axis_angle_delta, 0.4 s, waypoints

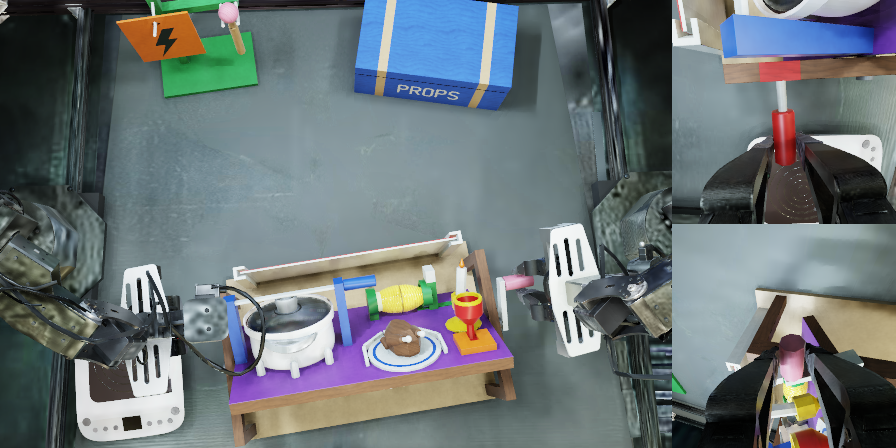R -73 -224 145, 24 23 -94, -95 -14 -27, 19. L -122 225 118, 4 -25 -97, -99 -13 -1, 16. Camera -163 12 949, 21 1 -98, -2 -100 -1

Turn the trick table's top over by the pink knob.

right position: -1.6 -0.2 1.7; rotation: 0.63 0.68 0.38 1.0; gripper: 0.7
left position: 0.0 0.0 0.0; rotation: -0.16 0.81 -0.56 0.1; gripper: 0.7
